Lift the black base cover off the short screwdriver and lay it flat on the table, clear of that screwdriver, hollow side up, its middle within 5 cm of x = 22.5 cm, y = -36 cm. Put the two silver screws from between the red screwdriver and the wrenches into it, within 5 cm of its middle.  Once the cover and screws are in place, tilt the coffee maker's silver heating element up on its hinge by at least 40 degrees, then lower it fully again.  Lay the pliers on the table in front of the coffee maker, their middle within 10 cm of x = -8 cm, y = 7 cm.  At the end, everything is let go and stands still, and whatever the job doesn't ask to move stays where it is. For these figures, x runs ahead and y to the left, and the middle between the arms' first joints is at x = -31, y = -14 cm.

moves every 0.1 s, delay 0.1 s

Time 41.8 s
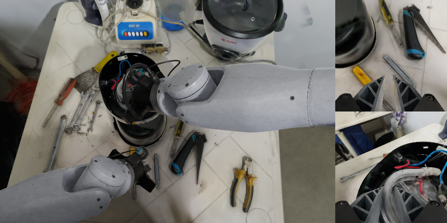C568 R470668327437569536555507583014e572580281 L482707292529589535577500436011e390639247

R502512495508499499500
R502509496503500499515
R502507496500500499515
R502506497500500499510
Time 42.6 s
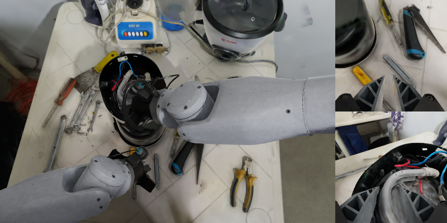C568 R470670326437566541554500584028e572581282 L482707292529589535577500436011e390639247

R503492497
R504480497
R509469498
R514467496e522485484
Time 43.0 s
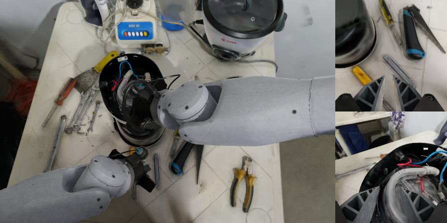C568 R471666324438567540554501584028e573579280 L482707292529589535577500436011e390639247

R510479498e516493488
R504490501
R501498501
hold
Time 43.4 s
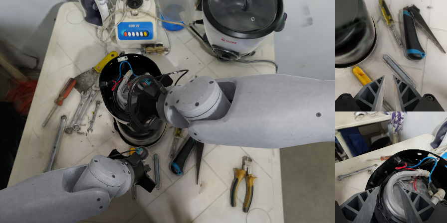C568 R474660323437567540554500584028e578576277 L482707292529589535577500436011e390639247

R500498502
R500498502
hold
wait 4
R513502494501493497500 L488498501500498500540
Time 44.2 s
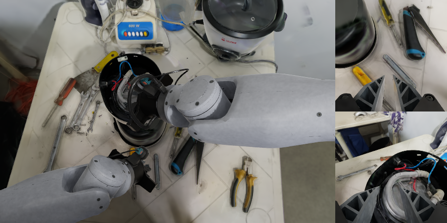C568 R474659323437567540554500584028e579575275 L482707292529589535577500436011e388637247

R525504489502487494500 L477496503500496500540
R534505489503486493500 L469496503500495501540
R534504488503485493500 L468496503500494501538
R534506488503485493500 L468496502500494500526
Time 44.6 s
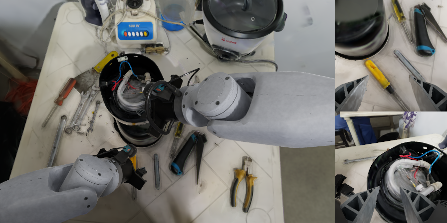C568 R483661318436571530537494593028e583572271 L474706293527589536581500441064e384632246

R534506489503485493500 L468495503500495500511
R533509489503485493540 L467496502500495501500
R532511490503485493540 L467495503500495501500
R530514489503484493540 L467496502499495501500
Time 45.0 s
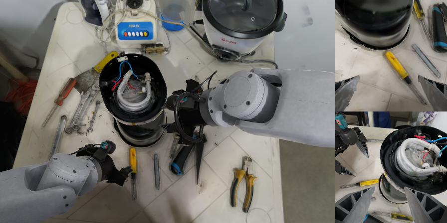C568 R497665311438577516510487599060e587568266 L460704295524589538585499448082e376619244

R529515490503484493522e506501494 L467495503500495501500
R528518490502485493510e504503497 L467495504500495501500
R527521490502485494500 L467495503500495501500
R527524488502484494500 L467495505500495501500
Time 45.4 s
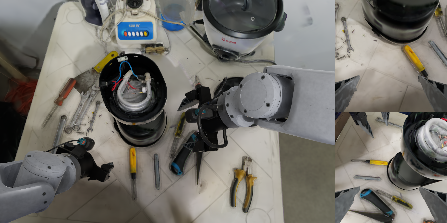C568 R507670307443582507488483598082e588568264 L449702297521590539589499454082e372608243

R526524488502484493500 L467496505499495501500
R525524487502485493500 L467496508500495501500
R525524487502484493500 L466496510500494501500
R526524487502484493500 L467496510500494501500
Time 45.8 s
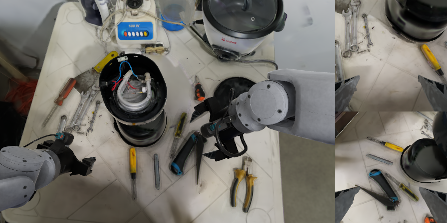C568 R517679303451587498464481591082e587568265 L437700299518590540592499460082e370595244

R525524487502484493500 L467495512500495501500
R525524486501484493500 L468495513500495501500
R525524486501484493500 L467495515501494501500
R525524487502484493500 L469495516501494501500
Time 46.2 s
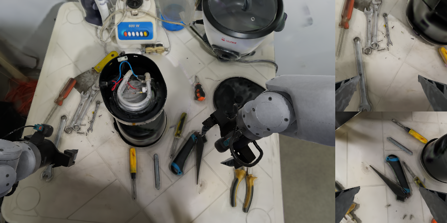C568 R528688298461592491441483579082e586569268 L425699304515590540595499467082e370586244

R524523487502484493500 L469495516500495501500
R525523486502484493500 L470495517500495501500
R525524486502484493500 L469495517500494501500e502488504
R525524485501484493500 L470495517500494501500e502489504
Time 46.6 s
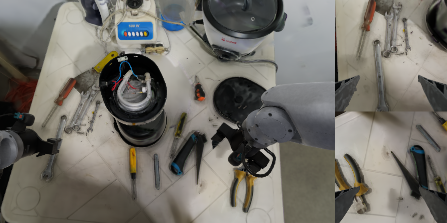C568 R539698293476596488421488560082e584571270 L413696311512590541597499476082e370581244

R524523485501484494500e498511505 L470496516500495502500
R514514490500491496500e501508502 L482498510
R511513490500493497500 L484497509500497500500
R514514492501490496500 L484497510500497499500
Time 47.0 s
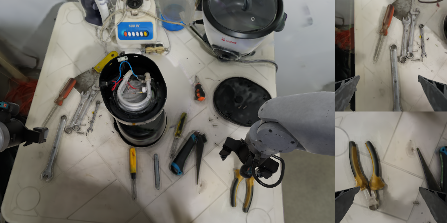C568 R546704290484598486412493547082e583574272 L405695316508591541598500481082e371579245

R515515490501491496500 L481496512501497501500
R508509493500494498500 L488498507
R506508492500495498500 L491498505500498500500
R507508493500495498500 L491498505
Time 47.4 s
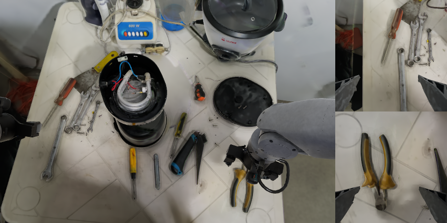C568 R551709288491599487407496536082e582576273 L400695319507591542599500484082e371578245

R507508492499496498500 L490498507
R505506494499496499500 L492498506500499500500
R504505495500496499500 L494499504
R504505495500497499500 L496499504500498500500
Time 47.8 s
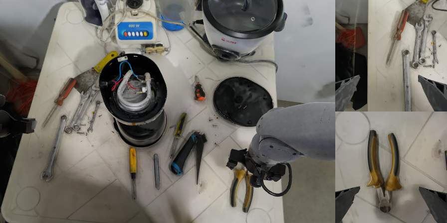C568 R554711286494599487405498531082e582576274 L397694321506591541599500485082e371578245

R503505494500497499500 L495500503
R503505494 L496499504
R503505494499498499500 L496500503
R502503496 L498500503
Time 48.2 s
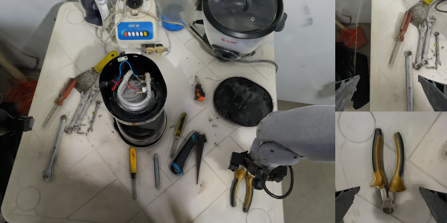C568 R555712285496599487404500528082e581577274 L395694322506591541599500487082e371578245

R500502497
R500501498
R500501497
R500501497
R500501497
R500501498
hold
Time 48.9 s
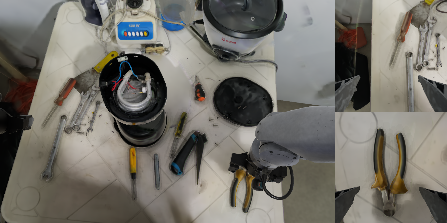C568 R555713285496599487404500527082e581578275 L395694322506591542599500487082e371579245

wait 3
R500512495
R499525491
R498529491
R498528495
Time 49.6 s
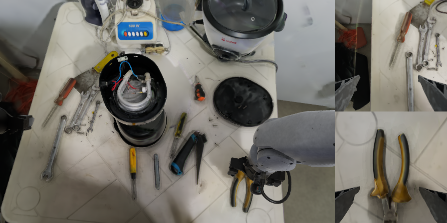C568 R555719283497599487404501528082e580582276 L395694322506591542599500487082e371579245

R498519499
R498511499
R498504501501499501460
R499501502501499501460
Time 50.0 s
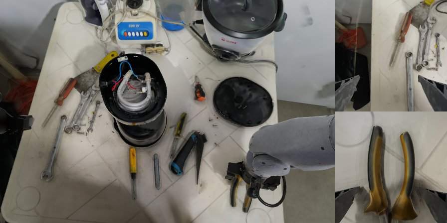C568 R555725282497599486404500527070e579588278 L395694322506591542599500487082e371579245

R499500502500500500460
R500500501500501500460
R500500501500500500460
R500500501500500500460
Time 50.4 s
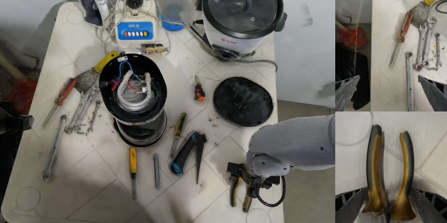C568 R555725282496599486404500527057e579588278 L395694322506591542599500487082e371579245

R500497501
R500494501
R499487501
R498481501
R495475502
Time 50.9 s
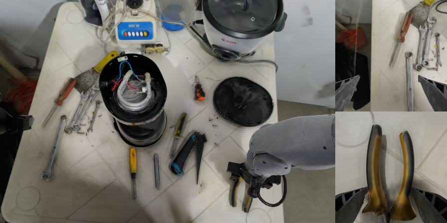C568 R555722282497599486404500527057e579586277 L395694322506591542599500487082e371579245

R492471503
R494480503
R498492503
R500498501
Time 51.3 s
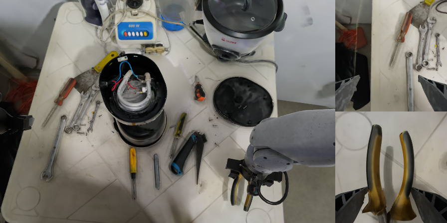C568 R552715282496599486404500527057e580579276 L395694322506591542599500487082e371579245

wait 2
R487499499500502500490
R473500498500503500490
R462501497500502501490
R462501495500502501490
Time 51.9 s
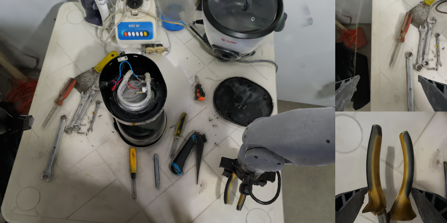C568 R544714282496599487405500531057e577580278 L395694322506591542599500487082e371579245

R462501494500502501490
R462501494500502500490
R462501495499503500490
R462501495499502501490
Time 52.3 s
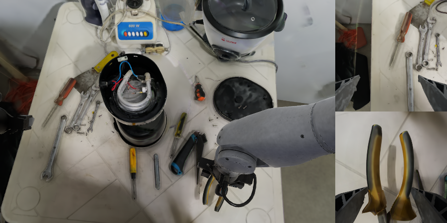C568 R530714281495599487407500536057e571584282 L395694322506591542599500487082e371579245

R463502496500502501490
R462502495500503500490
R462501495500503500490
R461501495500502501490
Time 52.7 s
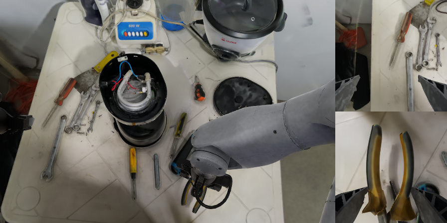C568 R518715281495599487408500540057e565587285 L395694322506591542599500487082e371579245

R462501495500502500490
R462501495500503500490
R461501496500503501490e481517505
R461502496499503501490e481517504
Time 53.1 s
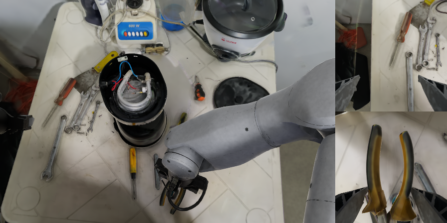C568 R503715280494599488410500544057e557592288 L395694322506591542599500487082e371579245

R461502497499503501490
R461501498500502500490
R461501499500503500490
R461501500500503501490
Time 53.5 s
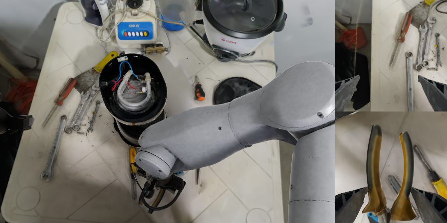C568 R489715281494599488413501549057e549597290 L395694322506591542599500487082e371579245

R461501501500503501490
R461501502500503500490
R461501503500503500490
R461501504500503501490
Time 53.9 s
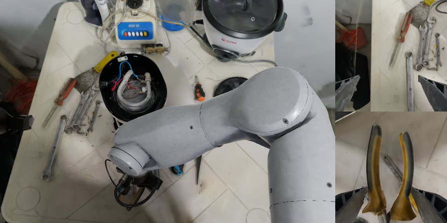C568 R473716283493599488416501554057e537602290 L395694322506591542599500487082e371579245

R461500504500503501490
R461500505500503501490
R461501505500503501490
R461502505500503500490
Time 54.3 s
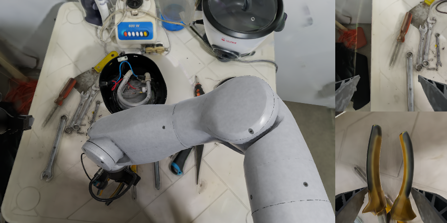C568 R459716287492599489418500558057e526607288 L395694322506591542599500487082e371579245

R464507503499503500490
R466513502499503501490e475525485
R475520500e480529483
R480524496
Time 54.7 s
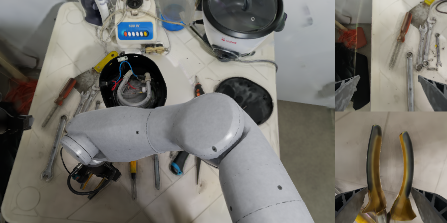C568 R449720290492599490420500561057e517612285 L395694322506591542599500487082e371579245

R488519495
R495512495
R498506497
R498503499e503510496
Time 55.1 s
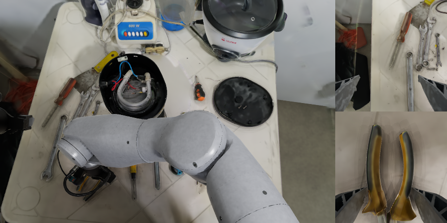C568 R446726289492599489421501561057e513619281 L395694322506591542599500487082e371579245

R498501499501499500526e503509497
R498501496499501501526
R499501497499500501522
R499501499499500500505
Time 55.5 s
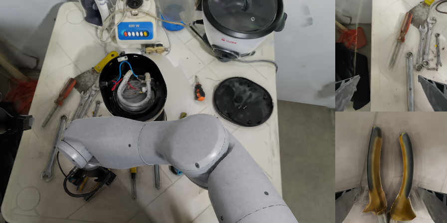C568 R445726289491599489420500561082e513621280 L395694322506591542599500487082e371579245

hold
hold
hold
R500490499
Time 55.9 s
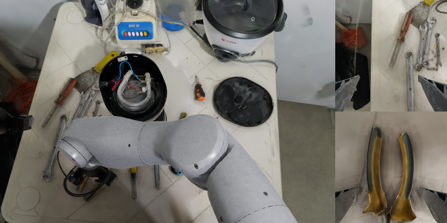C568 R445727289492599489420500561082e514621280 L395694322506591542599500487082e371579245

R500481499
R500467503
R501457504
R501453505
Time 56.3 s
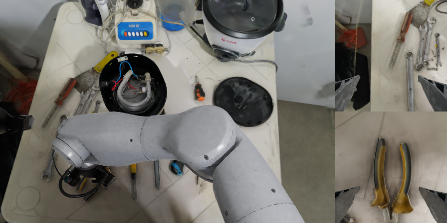C568 R445718288492599488420501560082e516616283 L395694322506591542599500487082e371579245

R501455506e515479512
R501473506e510490506
R500490504
R501499502
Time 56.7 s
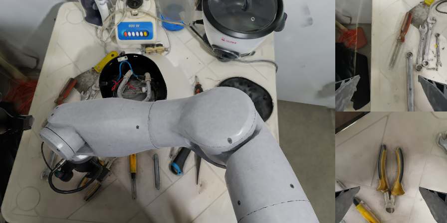C568 R445704289492599488420500560082e520610287 L395694322506591542599500487082e371579245

R501500502
R501500502
hold
hold
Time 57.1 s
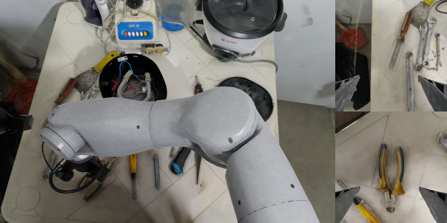C568 R445704289492599488420500560082e521610287 L395694322506591542599500487082e371579245

hold
hold
hold
hold
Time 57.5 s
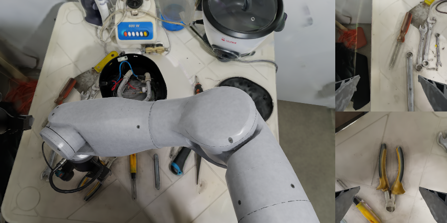C568 R445704289492599488420500560082e521610287 L395694322506591542599500487082e371579245

hold
hold
hold
hold
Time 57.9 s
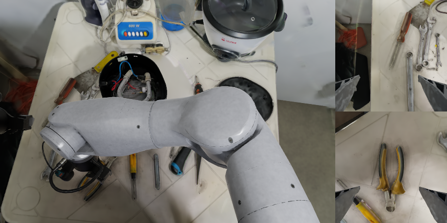C568 R445704289492599488420500560082e521610287 L395694322506591542599500487082e371579245

done
